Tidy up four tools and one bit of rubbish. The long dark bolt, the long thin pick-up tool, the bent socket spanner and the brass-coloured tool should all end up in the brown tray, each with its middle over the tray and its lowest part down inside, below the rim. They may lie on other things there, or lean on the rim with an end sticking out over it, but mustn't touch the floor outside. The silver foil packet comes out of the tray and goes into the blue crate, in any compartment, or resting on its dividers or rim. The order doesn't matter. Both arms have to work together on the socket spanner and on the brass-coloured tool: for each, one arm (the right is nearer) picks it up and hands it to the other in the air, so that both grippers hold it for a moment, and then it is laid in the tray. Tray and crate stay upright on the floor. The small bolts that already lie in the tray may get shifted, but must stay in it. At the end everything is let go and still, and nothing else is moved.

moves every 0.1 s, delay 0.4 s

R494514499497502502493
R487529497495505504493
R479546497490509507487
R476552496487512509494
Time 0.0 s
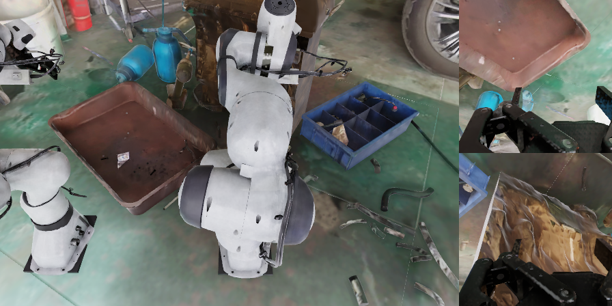C547 R530648477499586551400498502088e509606327 L347652477501588547400502498088e358607327

R477552497484513511488
R478547497484514511494
R479545497484514511486
R478545497484514511491
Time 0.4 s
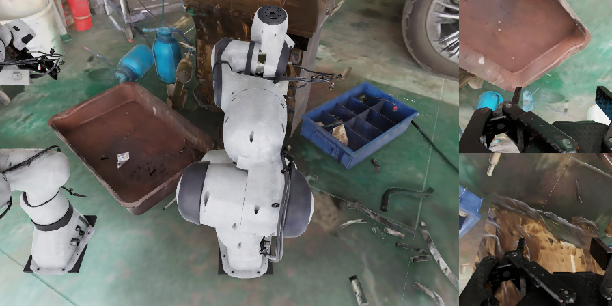C547 R523664474497592539402490514074e509603331 L347652477501588547400502498088e358607327

R477547497484514512486
R476549497484514512494
R475552498486512510487
R475553498488511509493
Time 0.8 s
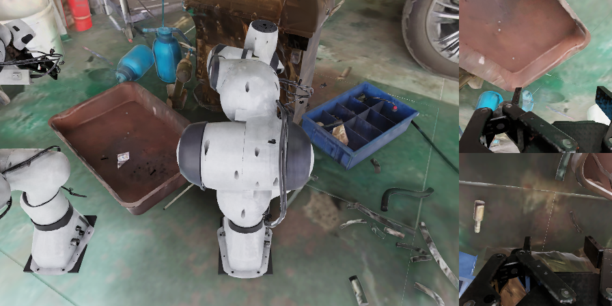C547 R514684472487598517410481538060e510591346 L347652477501588547400502498088e358607327

R477555499493506505491
R481555500498502502495
R486544501
R490533501
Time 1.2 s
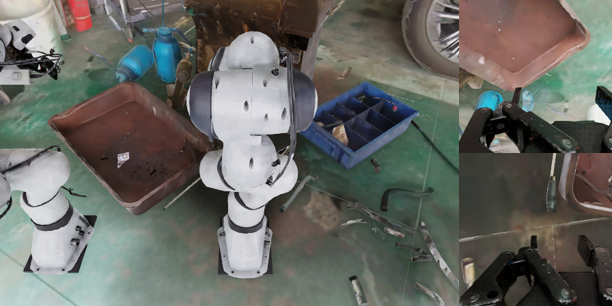C547 R504706470474596499422479559049e512582368 L347652477501588547400502498088e358607327

R495514502
R498504501
R499498501
hold
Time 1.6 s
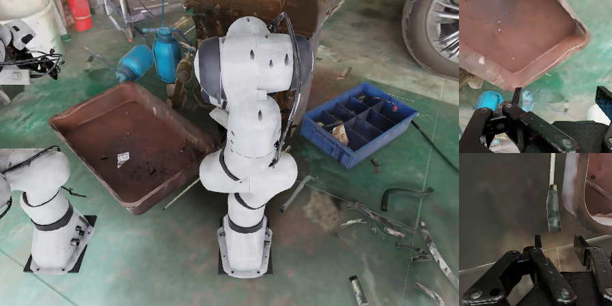C547 R498725469472596498423479561045e514580386 L347652477501588547400502498088e358607327

hold
hold
R501506503499499500494
R502512507498499501494
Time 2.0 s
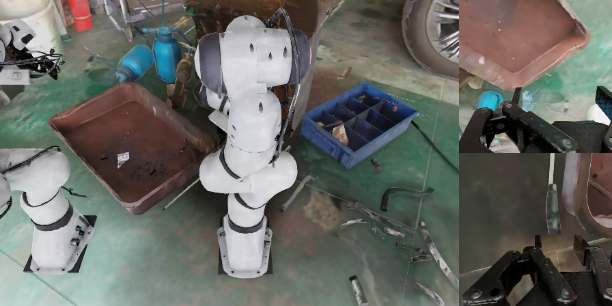C547 R497726470472596498423479560045e514580391 L347652477501588547400502498088e358607327

R501518512496498502493
R498520514496497502500
R493519509495497502500
R490517503495498503500
R492514499496498503500
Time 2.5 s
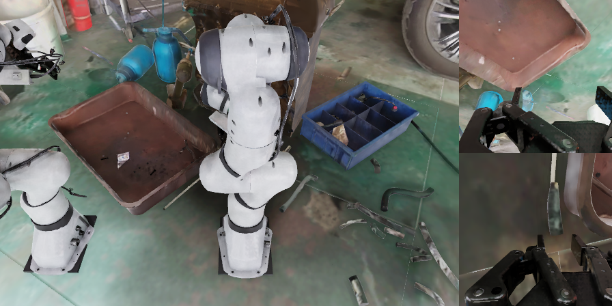C547 R498730471471596495423480560039e513580397 L347652477501588547400502498088e358607327

R494512499496498502500
R495511498497498501500
R495510499497498501500
R496509498
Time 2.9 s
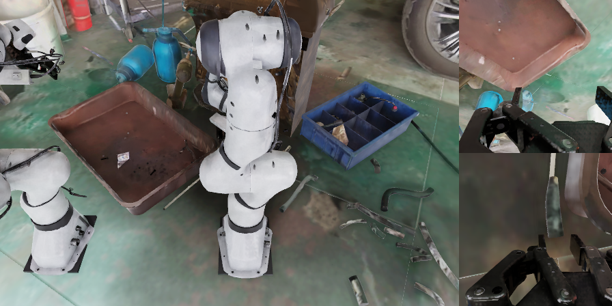C547 R495737473468594487421481559036e512583411 L347652477501588547400502498088e358607327

R496508499
R497505500
R498503500
R499501500500500501464
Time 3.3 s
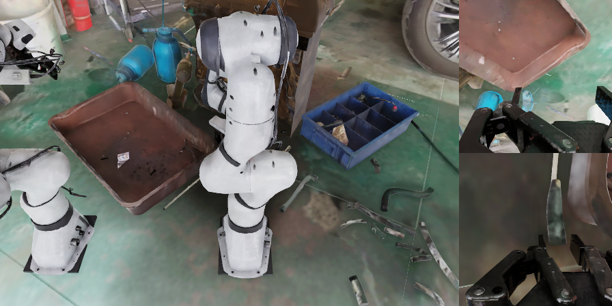C547 R493741472467593482420483558036e512585416 L347652477501588547400502498088e358607327

R499501500500500501464
R500501500500499500466
R500500501500499500476
R503497499500500500476
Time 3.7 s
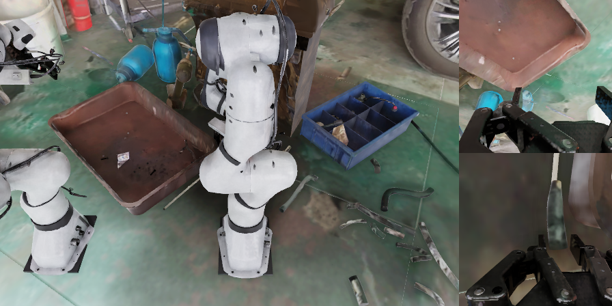C547 R492743472467593482420483558034e511586418 L347652477501588547400502498088e358607327

R505494496500500500476
R513488490
R518483484
R521479480
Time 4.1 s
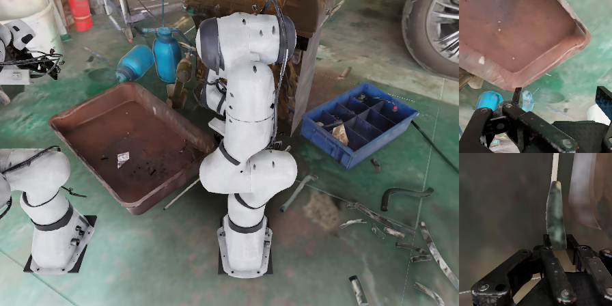C547 R492743472467593482420482557024e512585416 L347652477501588547400502498088e358607327

R519477479
R510486487
R503495495
R499502500
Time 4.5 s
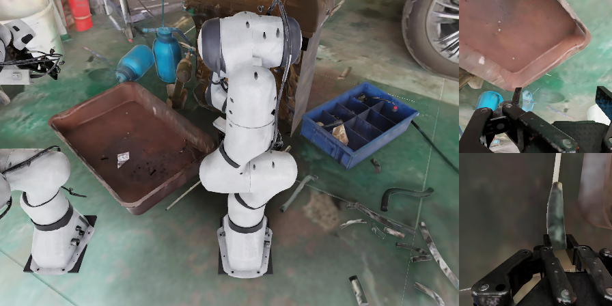C547 R499737467467593482420482557024e514583409 L347652477501588547400502498088e358607327

R499501501
hold
hold
hold
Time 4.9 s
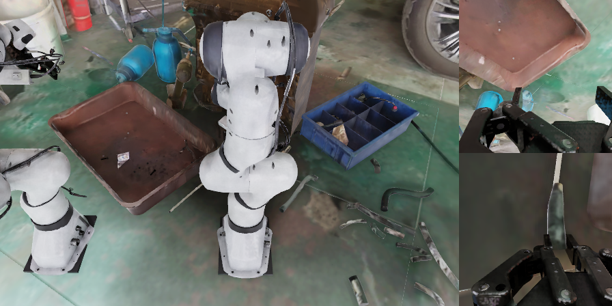C547 R502734463467593482420483557023e515581401 L347652477501588547400502498088e358607327

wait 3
R501487496
R502474492
R499451489
R495439488
R496460493
R501489497
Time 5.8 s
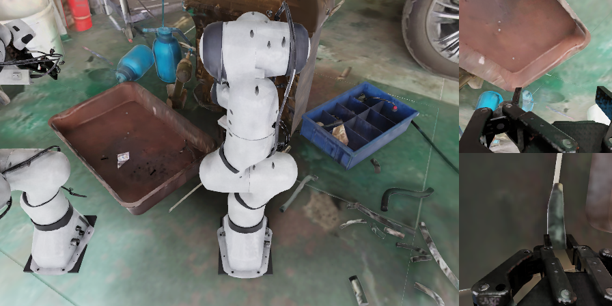C547 R501729462466592482420482557023e515581394 L347652477501588547400502498088e358607327

R504510501
R502504502
R499495501
R499498498
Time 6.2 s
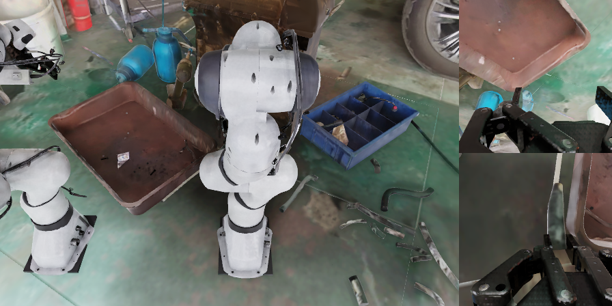C547 R500712459467593482420482557023e515581374 L347652477501588547400502498088e358607327

R501502499
R501502500
hold
hold
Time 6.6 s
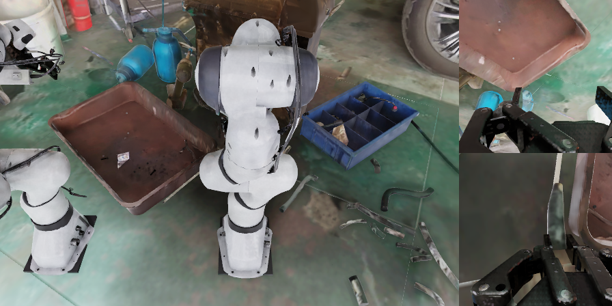C547 R500713459466592482420482557023e515580376 L347652477501588547400502498088e358607327

hold
R499483500
R499467500
R476463502
R453475502
R435495508
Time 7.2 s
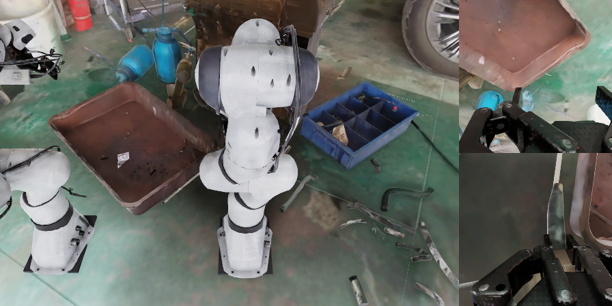C547 R500712460467593482420482557023e515581374 L347652477501588547400502498088e358607327

R437501514
R440504519500496500490
R439504521499491499490
R439502524499486498490
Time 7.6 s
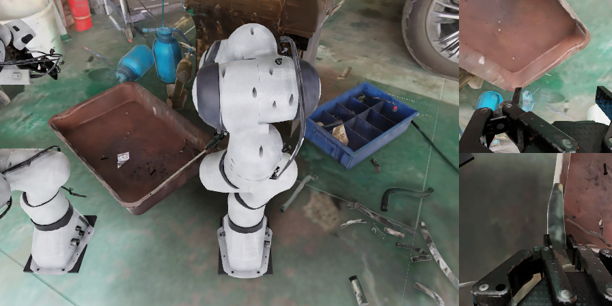C547 R484701461467593482419483557023e514581370 L347652477501588547400502498088e358607327

R442501527499482498490
R445500531498479497490
R446499532498477497490
R449499535498476497490
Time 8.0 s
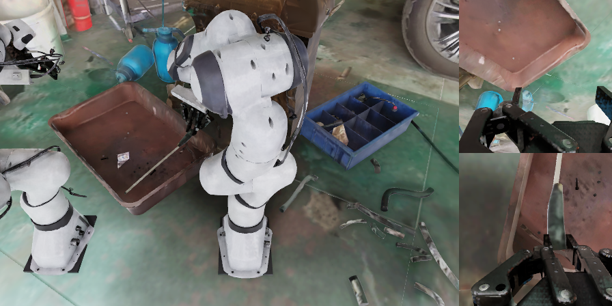C547 R456703470472593476411484542023e509581389 L347652477501588547400502498088e358607327

R452499535498476497490
R455501538498475496490
R456503540498475496490
R458511542498475496490
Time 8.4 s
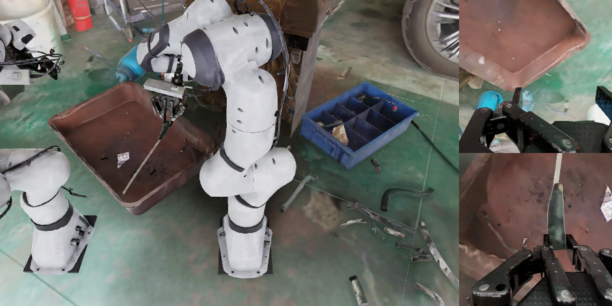C547 R436703481484594468402488514023e501585411 L347652477501588547400502498088e358607327

R460517543498476497490
R468533539498477497490
R474544533499478497490
R484553523500480497490
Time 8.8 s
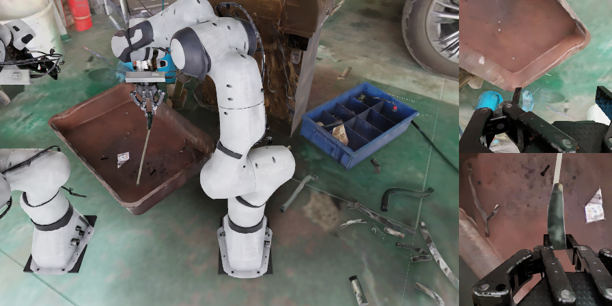C547 R416707498503593464404493472023e488604436 L347652477501588547400502498088e358607327

R489554515500483497490
R496543507499489498490
R498532504500493499490
R500517502500497500490
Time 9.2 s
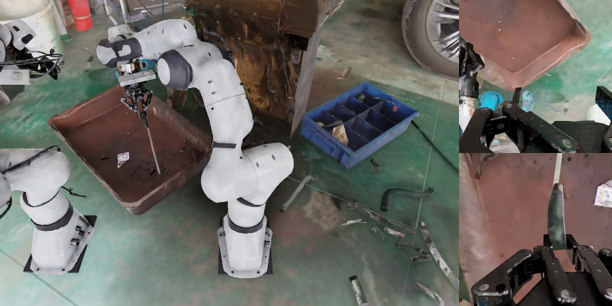C547 R407727510518592465417495444023e475627449 L347652477501588547400502498088e358607327

R498511500
R498507500500500500518
R498504500500500500518
R498500500501500500518
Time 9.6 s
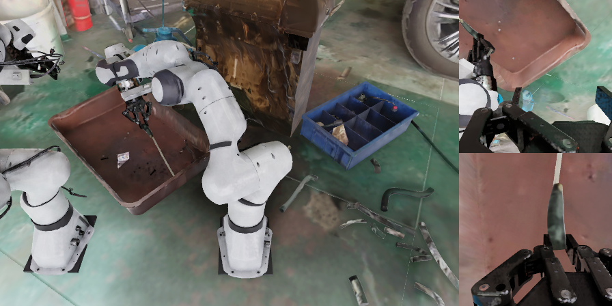C547 R407739511522592467422496437023e470639452 L347652477501588547400502498088e358607327

R499499499501500500511
R499500499
hold
hold
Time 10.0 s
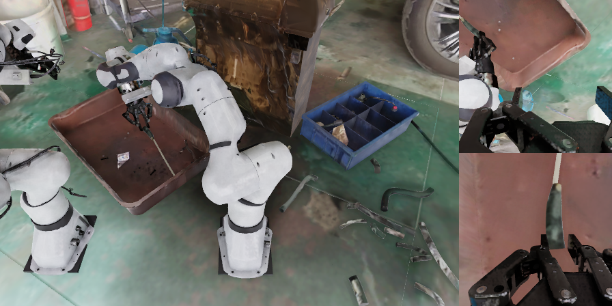C547 R406740511522592466422496437039e470640452 L347652477501588547400502498088e358607327

hold
hold
hold
hold
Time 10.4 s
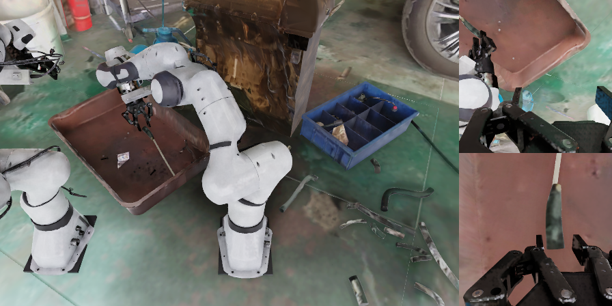C547 R406740511522592467422496437041e469638451 L347652477501588547400502498088e358607327

R497489499
R493478499
R488470477501501500507
R485473456502503501507
R486480445508508503520
R494489468507507503514
R495490469509510504512
R489492463512515505517
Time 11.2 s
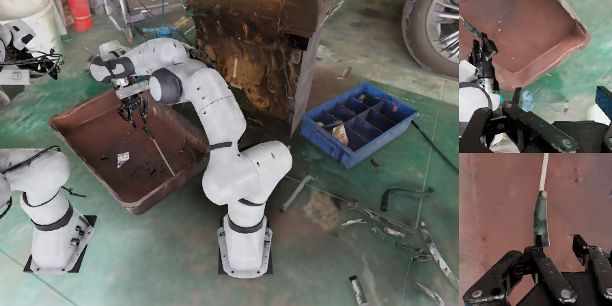C547 R400729500520593469420497440050e471628447 L347652477501588547400502498088e358607327

R486488448516516507514
R488496445516515506524
R488509453514515506514
R492522471510510504512
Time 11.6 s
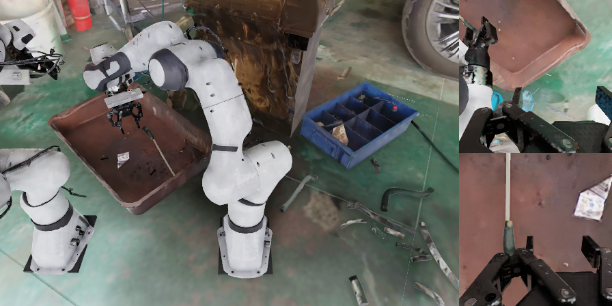C547 R397726488511597479412500453065e475610436 L347652477501588547400502498088e358607327

R496525486507506502505
R500515501503503500500
R499506501
R498497499
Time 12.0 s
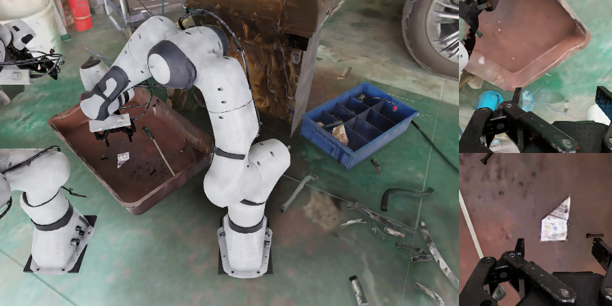C547 R392729468500600498404500473088e478598423 L347652477501588547400502498088e358607327

R499498500
R499500500
hold
hold
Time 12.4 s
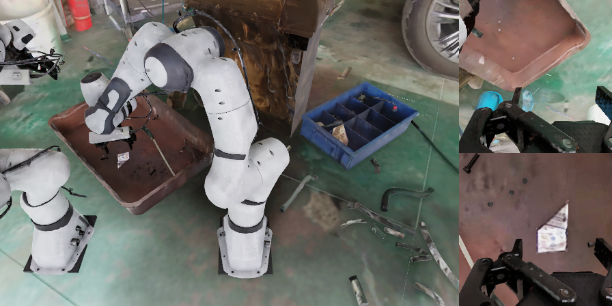C547 R392731468500600500403500475088e477598422 L347652477501588547400502498088e358607327

hold
hold
hold
hold
R500512500500499500485
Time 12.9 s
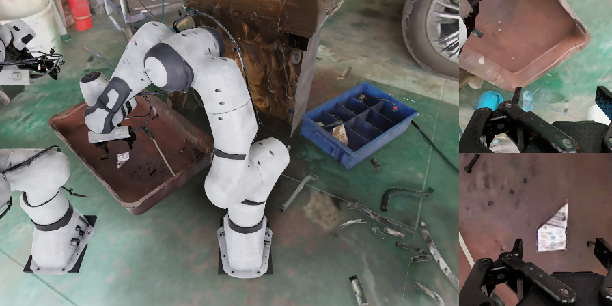C547 R392731468500600500403500474088e477598423 L347652477501588547400502498088e358607327

R500524500500499500485
R499531500500500501487
R499529502
R500519501
R499515501
R499507501
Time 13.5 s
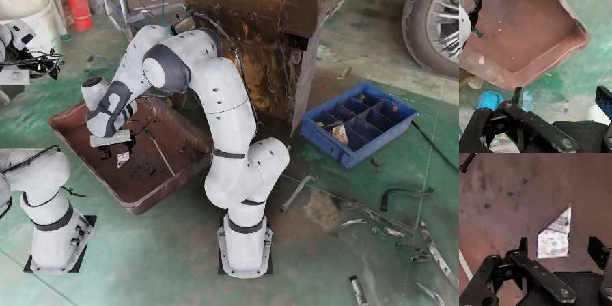C547 R392739468500600499404500474073e474601425 L347652477501588547400502498088e358607327

R500502501
R500499501501500500460
R500499500501500500460
R500499500500500500460
